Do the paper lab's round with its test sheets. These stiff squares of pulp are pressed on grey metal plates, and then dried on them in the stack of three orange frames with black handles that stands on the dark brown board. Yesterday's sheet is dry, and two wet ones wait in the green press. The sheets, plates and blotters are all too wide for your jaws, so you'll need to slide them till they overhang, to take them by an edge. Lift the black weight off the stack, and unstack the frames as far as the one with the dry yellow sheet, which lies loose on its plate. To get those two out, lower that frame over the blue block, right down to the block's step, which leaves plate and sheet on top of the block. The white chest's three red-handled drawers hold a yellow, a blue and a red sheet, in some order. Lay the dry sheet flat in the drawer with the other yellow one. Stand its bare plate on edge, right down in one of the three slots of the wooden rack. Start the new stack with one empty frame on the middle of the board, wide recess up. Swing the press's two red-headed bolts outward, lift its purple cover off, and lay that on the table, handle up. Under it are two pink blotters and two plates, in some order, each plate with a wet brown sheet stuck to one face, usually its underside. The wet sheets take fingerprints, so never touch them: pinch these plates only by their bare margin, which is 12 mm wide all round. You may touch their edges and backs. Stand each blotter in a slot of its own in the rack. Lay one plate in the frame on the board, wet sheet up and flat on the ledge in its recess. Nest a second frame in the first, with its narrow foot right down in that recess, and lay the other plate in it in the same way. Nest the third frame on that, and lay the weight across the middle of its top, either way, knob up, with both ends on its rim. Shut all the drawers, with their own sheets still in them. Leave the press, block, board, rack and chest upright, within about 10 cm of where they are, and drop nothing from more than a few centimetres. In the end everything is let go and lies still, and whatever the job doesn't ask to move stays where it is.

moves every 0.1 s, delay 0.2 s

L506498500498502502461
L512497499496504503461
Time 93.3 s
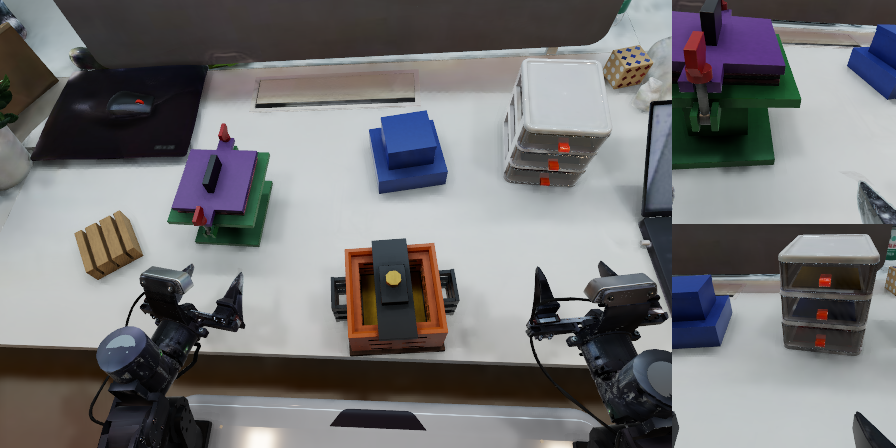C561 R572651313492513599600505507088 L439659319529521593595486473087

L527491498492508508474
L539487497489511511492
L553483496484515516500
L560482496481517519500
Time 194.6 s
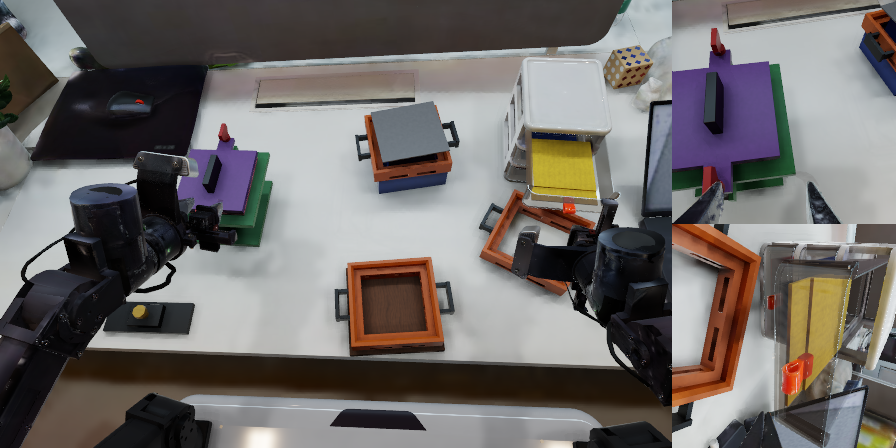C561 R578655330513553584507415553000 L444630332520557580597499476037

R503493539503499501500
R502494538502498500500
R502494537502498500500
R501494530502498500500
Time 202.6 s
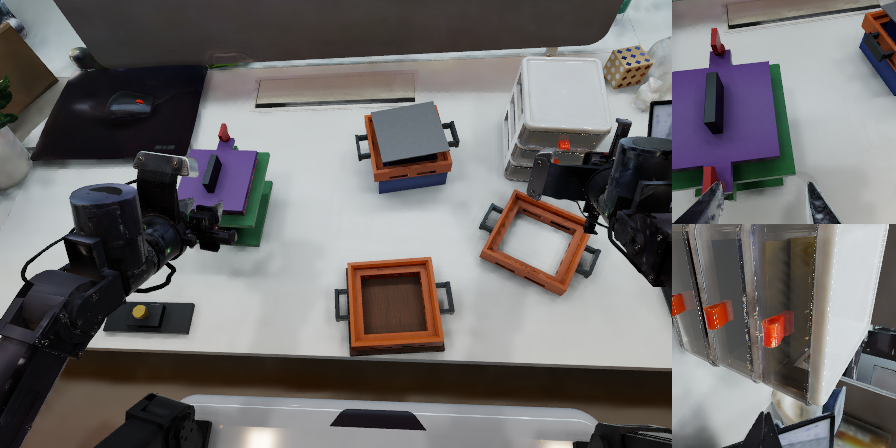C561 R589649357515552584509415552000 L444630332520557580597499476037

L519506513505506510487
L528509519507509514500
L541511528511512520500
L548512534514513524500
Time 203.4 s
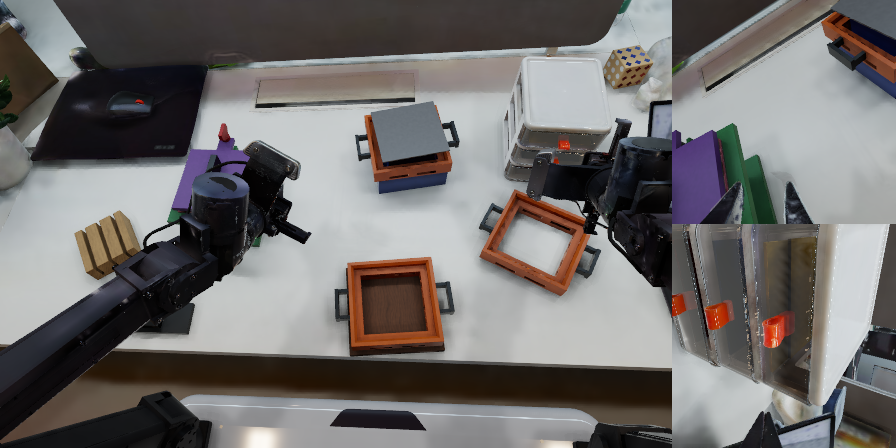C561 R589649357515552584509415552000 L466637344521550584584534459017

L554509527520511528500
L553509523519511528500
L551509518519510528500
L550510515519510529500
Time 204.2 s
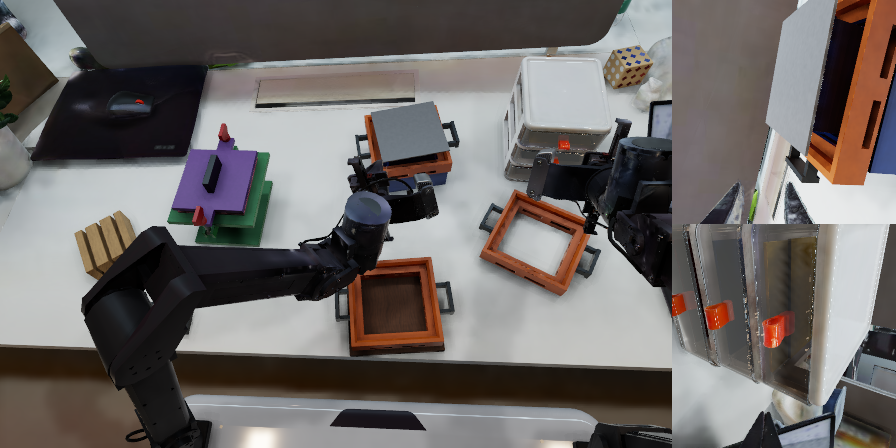C561 R589649357515552584509415552000 L510652361523523594519594472017

L518501503508502512500
L512500501505501508500
L505498500503500503500
L502498499
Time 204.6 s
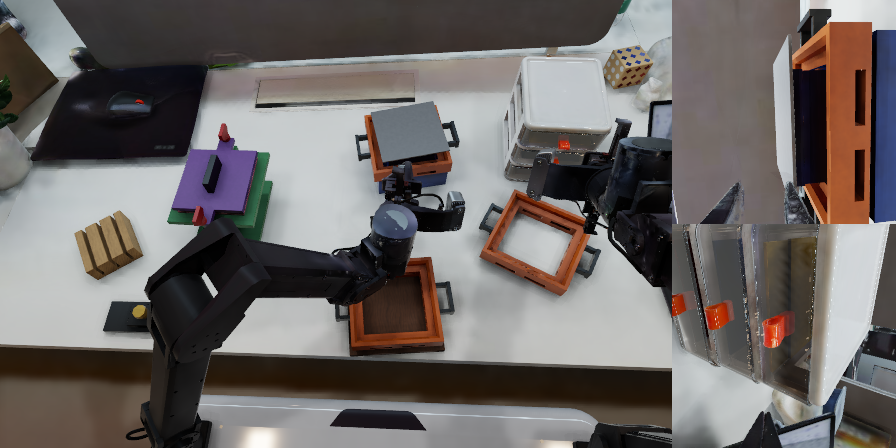C561 R589649357515552584509415552000 L519655362525515596499599485017

hold
hold
hold
hold
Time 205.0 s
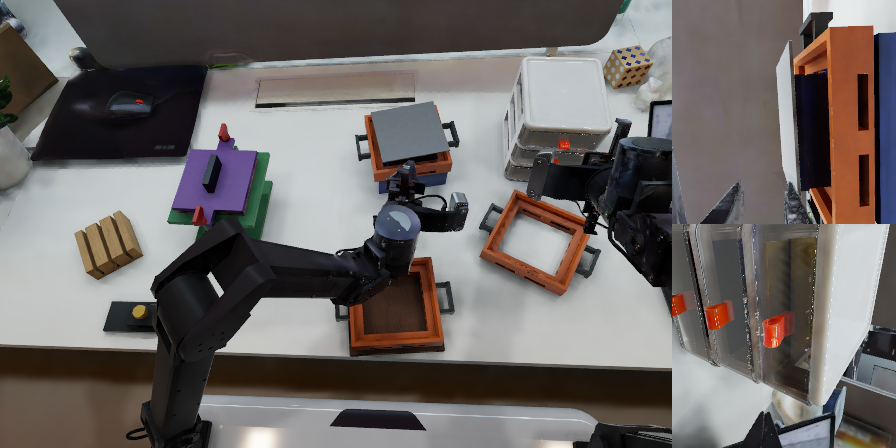C561 R589649357515552584509415552000 L520655362525514596497599487017

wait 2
L501504504
L502508507
L502514514
L503517518
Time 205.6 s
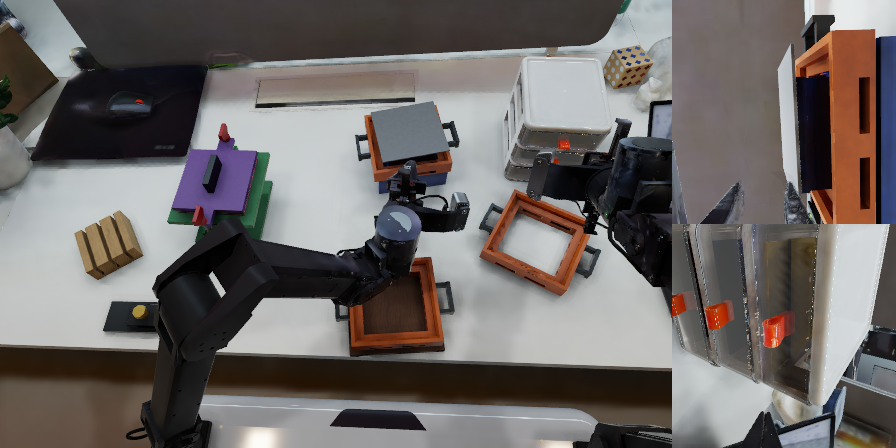C561 R589649357515552584509415552000 L521655362525513596497599487017

L504511518
L503505517
L504500516
L504502516
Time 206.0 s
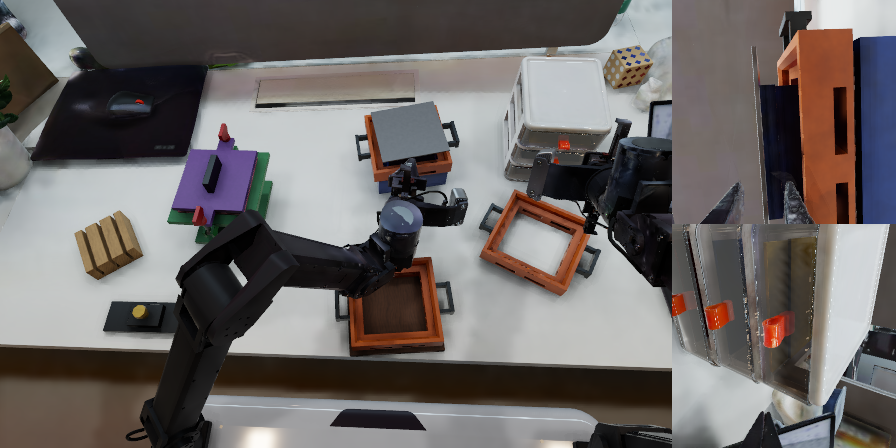C561 R589649357515552584509415552000 L522660368524513596497599487017

L503503513
L503503510
L502502506
L501503503
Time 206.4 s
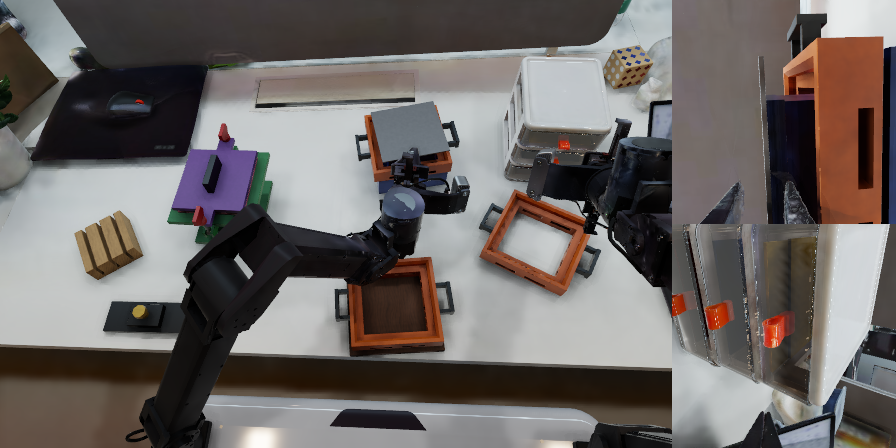C561 R589649357515552584509415552000 L523660373524513596498599488017

L500502501
L501502501
L500502501
L500502501
L500502501
L500502501
L500502501
hold
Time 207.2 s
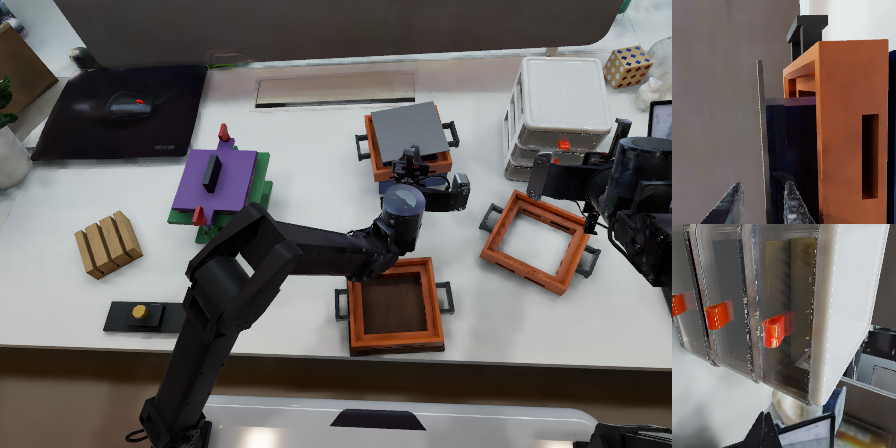C561 R589649357515552584509415552000 L523660374524513596498599487017

hold
hold
hold
L500500500500500501483
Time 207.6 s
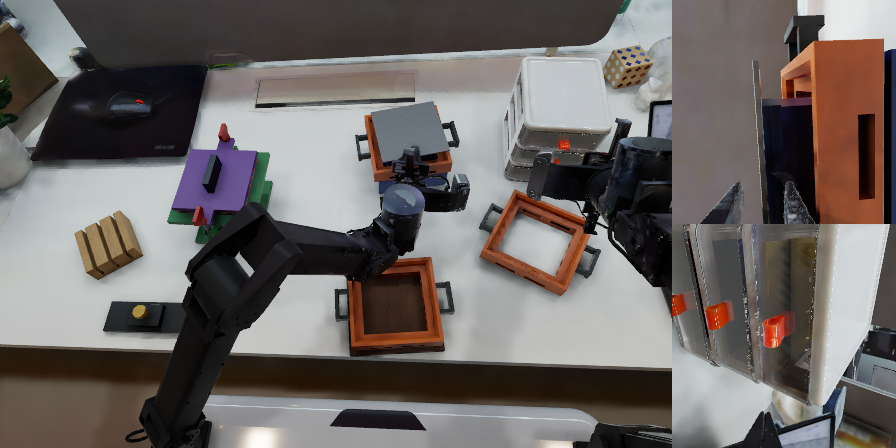C561 R589649357515552584509415552000 L523661374525513596497599487017

L500500500500500500483
L500500500500500500494
L500502500
L500502500
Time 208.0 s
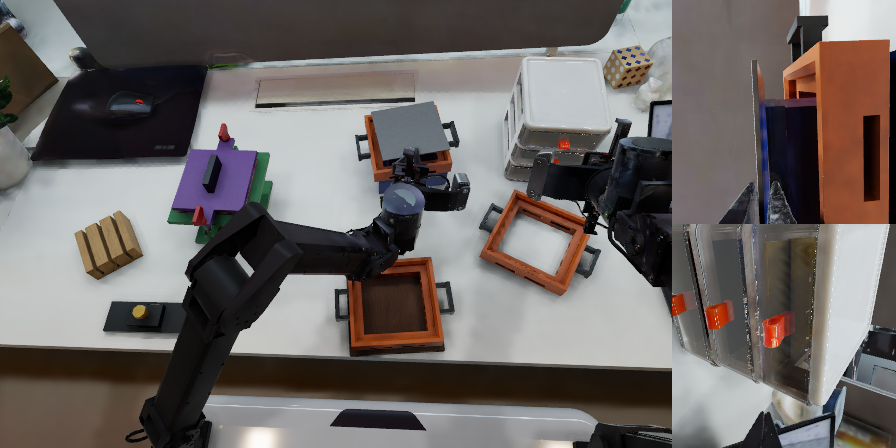C561 R589649357515552584509415552000 L523660374525513596497599487003

L500502499
L500497499
L500492499
L499481499
L499471499
L481466495496496497498
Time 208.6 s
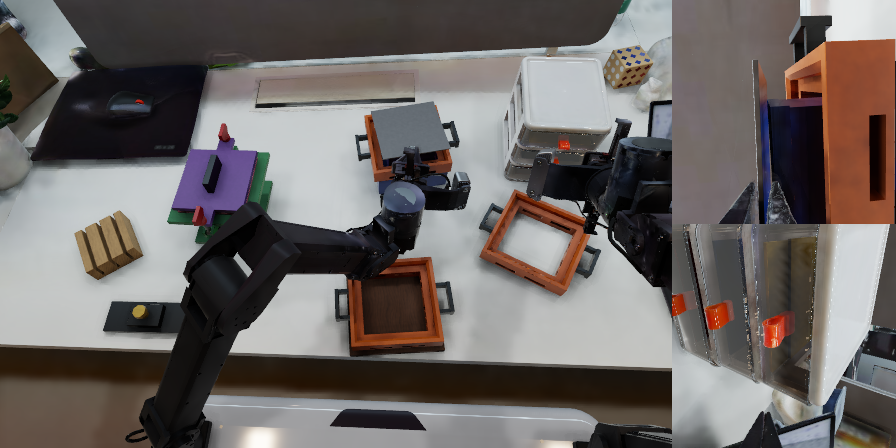C561 R589649357515552584509415552000 L523659375525514596497599487003

L463462491493493493499
L445458487491489488499
L435461487489486487499
L433465485487485487499
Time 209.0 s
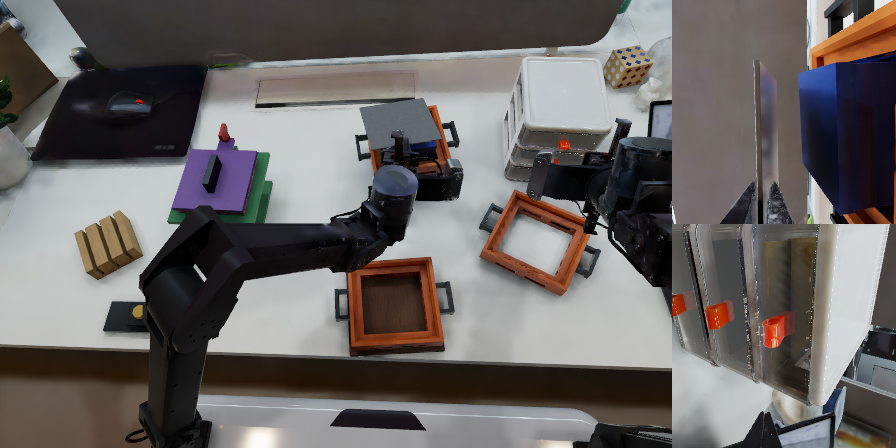C561 R589649357515552584509415552000 L519650372523519595497598481002

L433467484487484486499
L434468482487484486499
L434469482487483486499
L435468482488482486499
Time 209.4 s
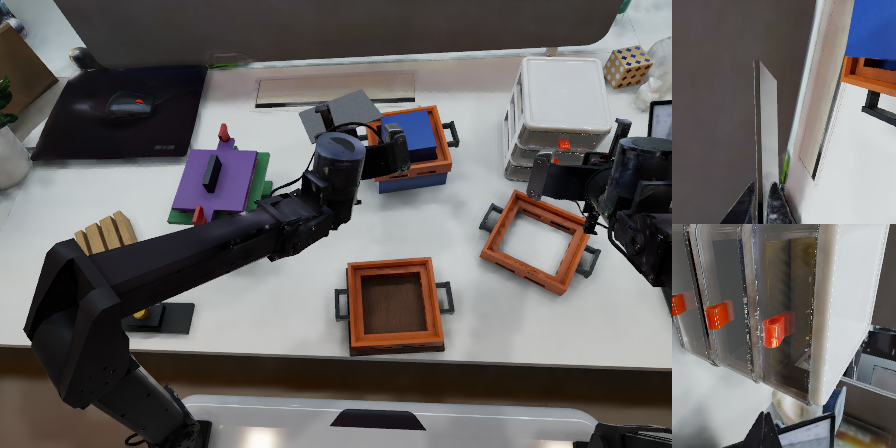C561 R589649357515552584509415552000 L494635369510532594516593467002

L435467482489481486499
L434471481489480486499
L432475480489479485499
L430483479489477485499
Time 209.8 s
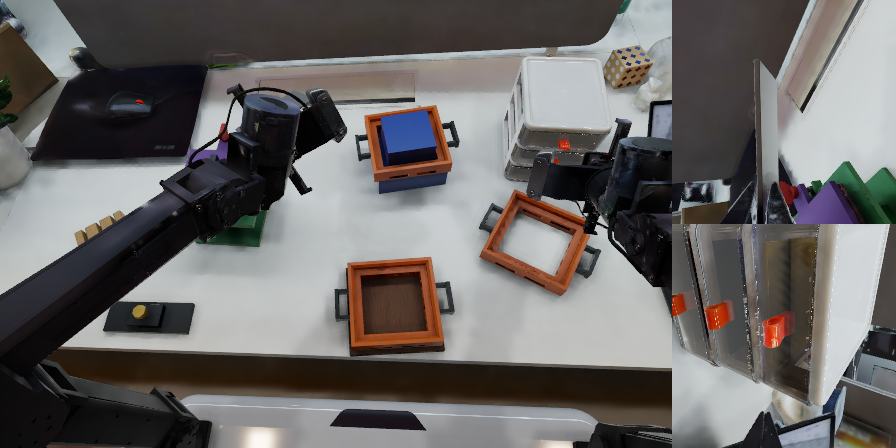C561 R589649357515552584509415552000 L466622363494548588541581458002

L429489479490475484499
L429499478490475484499
L430506478490475483499
L432513479491474482499
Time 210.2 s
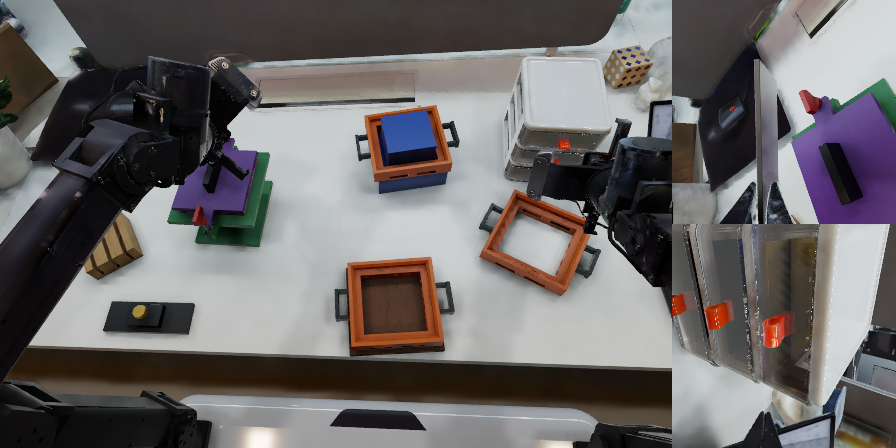C561 R589649357515552584509415552000 L442616358482561577564567462002

L433518480492474482499
L434521481493473481499
L435522481494472481499
L437521482496471480499
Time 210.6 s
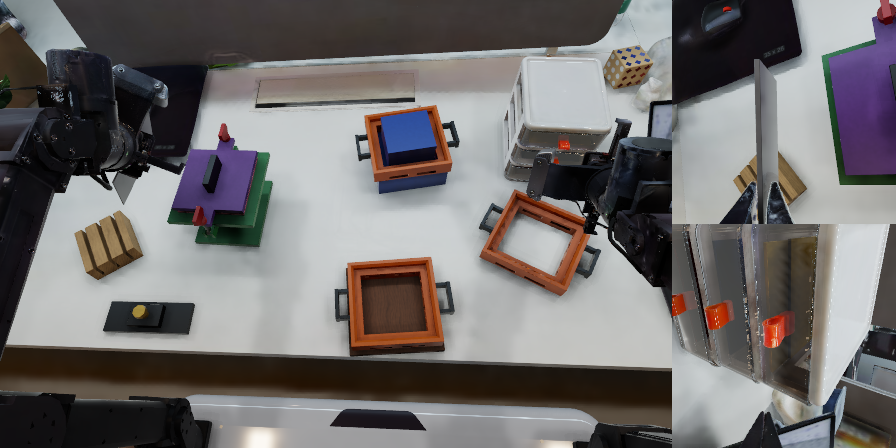C561 R589649357515552584509415552000 L412621351472577558588544484002

L437521483498471480499
L440520483500471480499
L441519484500472481499
L451519486501475483499
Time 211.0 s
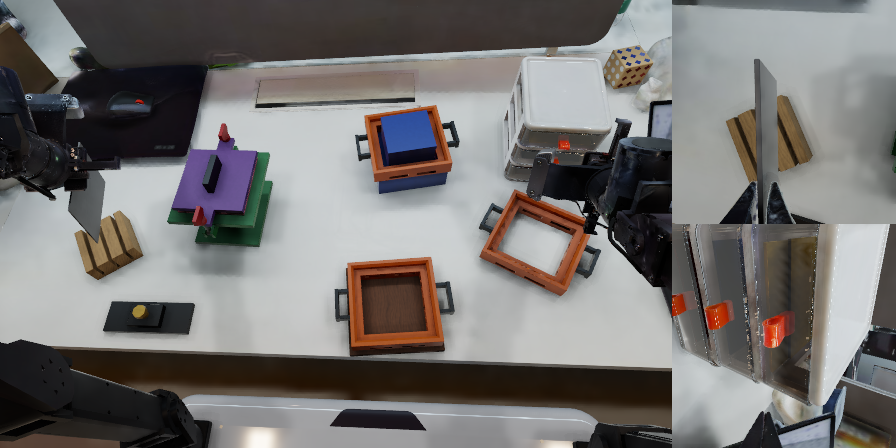C561 R589649357515552584509415552000 L386630345474587541596520517002

L459521488502479486499
L477523493502487491499
L488524498502493495499
L497518502501497498499
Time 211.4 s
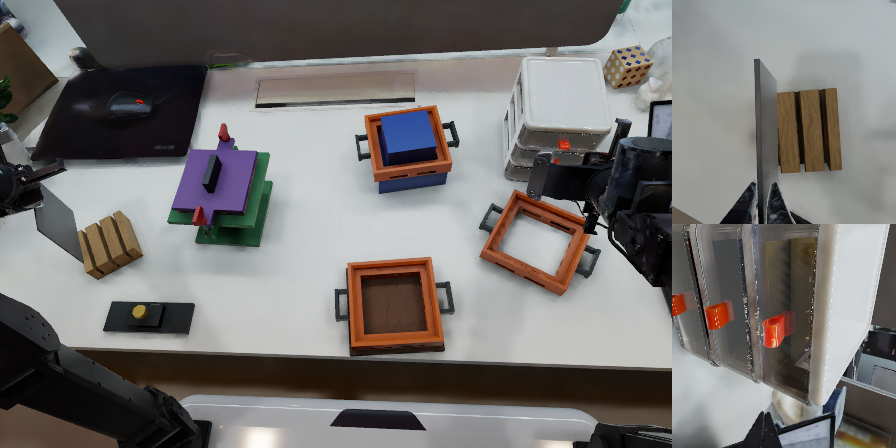C561 R589649357515552584509415552000 L367638340480592533589502546002

L499512503
L499504501
hold
hold
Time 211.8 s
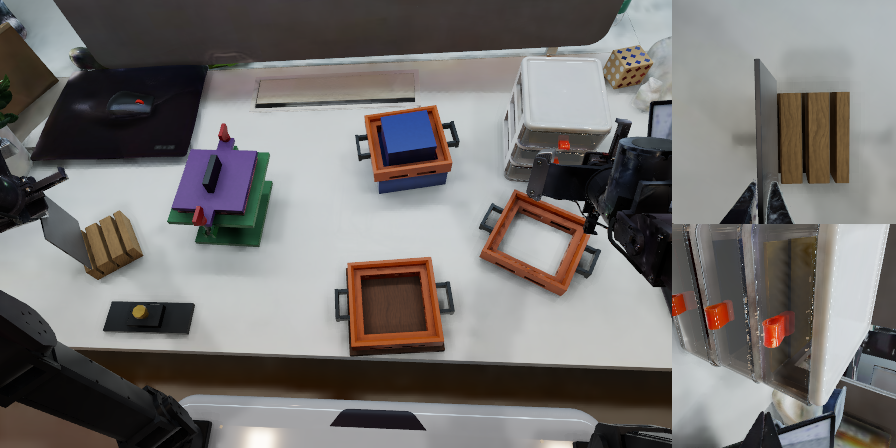C561 R589649357515552584509415552000 L366645340482593533587499550002

hold
L501502500
L501505499
L501505499
L500504500
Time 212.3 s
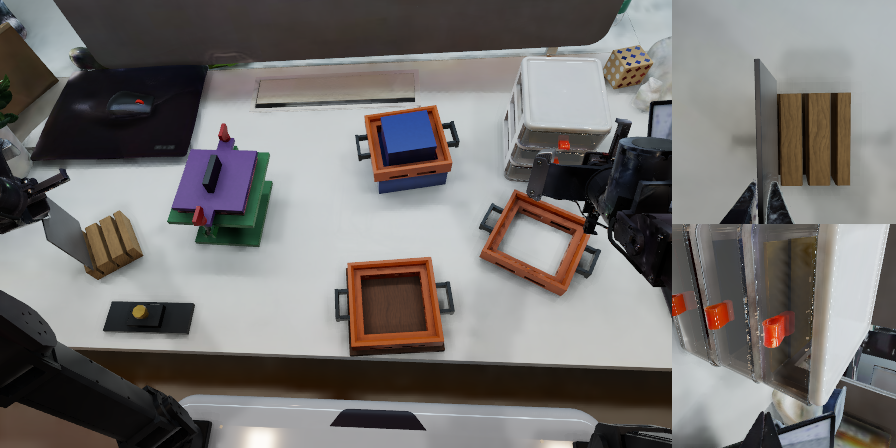C561 R589649357515552584509415552000 L366646340482593533586499550002

L500504501
L500506500
L500504500
L500504500
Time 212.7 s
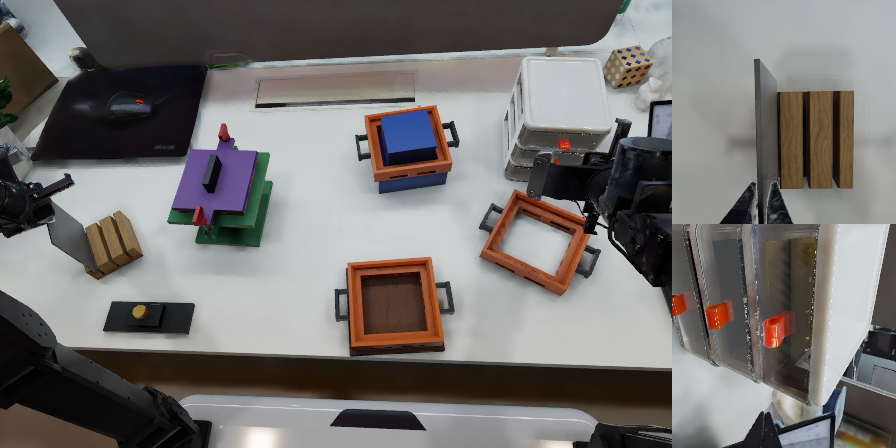C561 R589649357515552584509415552000 L366649340482593533586499550002

L500505501
L500506500
L500504500
L500504501
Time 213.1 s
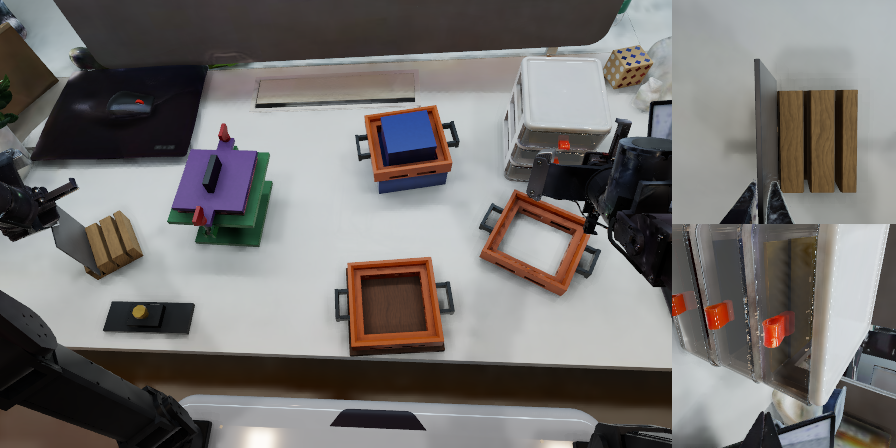C561 R589649357515552584509415552000 L366652340482593533586499550002

L499505501
L499506500
L500505500
L500505501
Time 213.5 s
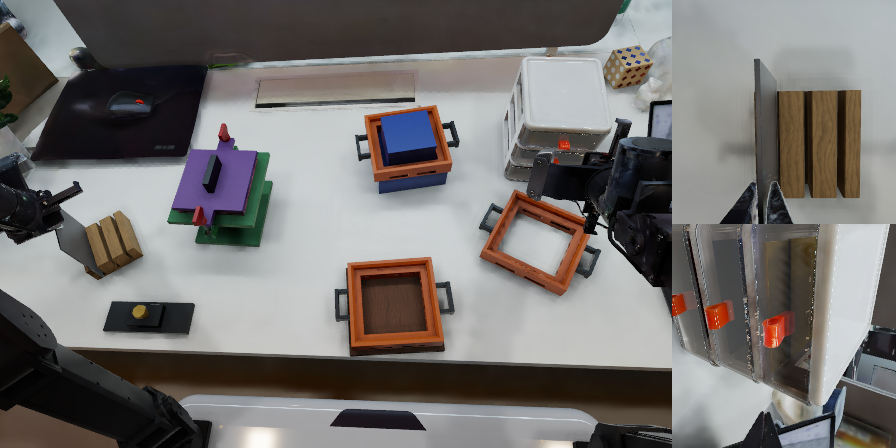C561 R589649357515552584509415552000 L366654340482593533586499550002

L500505501
L500503500
L499502500
L499502500
